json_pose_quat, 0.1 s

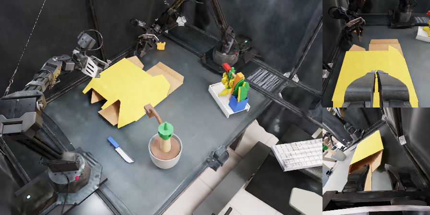R 318 -142 67, -19 93 -32, 86 0 -51, 48. L 204 122 232, 0 -85 -53, -100 -1 0, 0. Camera -510 512 918, 45 -44 -78, -71 -71 0
{"right": {"position": [0.318, -0.142, 0.067], "rotation": [0.535, -0.670, -0.462, -0.227], "gripper": 0.048}, "left": {"position": [0.204, 0.122, 0.232], "rotation": [0.343, 0.620, -0.616, 0.344], "gripper": 0.000}}

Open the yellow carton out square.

{"right": {"position": [0.308, -0.112, 0.053], "rotation": [0.538, -0.667, -0.467, -0.219]}, "left": {"rotation": [0.343, 0.620, -0.616, 0.343]}}
